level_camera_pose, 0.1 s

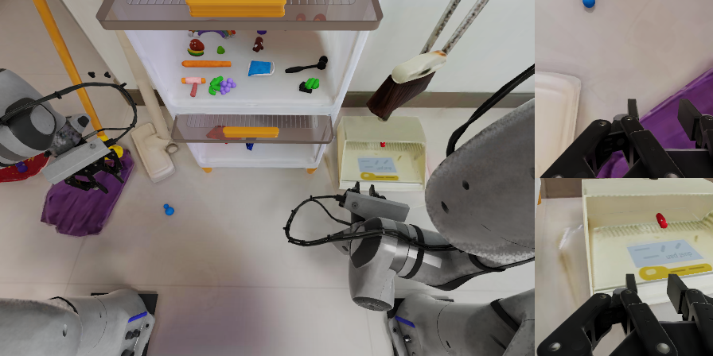R 280 650 280, 26 41 87, 96 -4 -27, 38. L -461 640 289, 17 96 -20, -75 -1 -66, 46. Camera 711, -1 90 43, 100 1 0
R570663320526541587596496473038 L385660322517596480425499434046

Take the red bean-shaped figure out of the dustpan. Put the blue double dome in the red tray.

R578662329523539589597500475038 L394658319516597481425500434046
